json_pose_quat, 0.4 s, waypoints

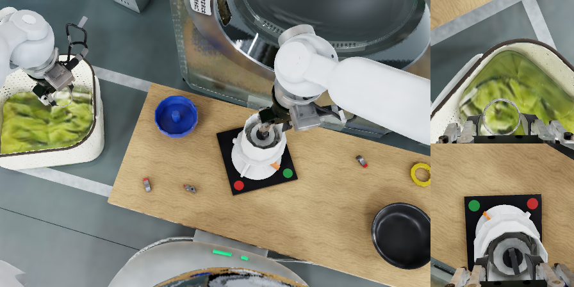R 459 -16 369, -1 4 -100, -49 87 4, 41. L 443 501 290, 5 13 -99, -90 43 1, 46. Camera 105 22 1264, 31 8 -95, 26 -97 0
{"right": {"position": [0.459, -0.016, 0.369], "rotation": [0.002, 0.254, -0.967, -0.020], "gripper": 0.041}, "left": {"position": [0.443, 0.501, 0.290], "rotation": [0.053, -0.531, 0.845, 0.042], "gripper": 0.046}}

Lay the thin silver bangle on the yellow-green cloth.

{"right": {"position": [0.471, 0.006, 0.354], "rotation": [0.003, 0.380, -0.925, 0.000], "gripper": 0.040}, "left": {"position": [0.436, 0.625, 0.251], "rotation": [0.068, -0.558, 0.826, 0.051], "gripper": 0.040}}
